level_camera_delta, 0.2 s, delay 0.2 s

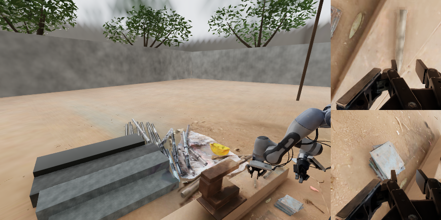R 991 815 957, -62 48 -62, -71 -69 17, 36. L 703 843 1023, 0 100 2, -90 -1 44, 36. Camera 981, 0 28 96, 100 0 0

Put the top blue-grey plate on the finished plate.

R516506443527505534499 L525428461527449501501
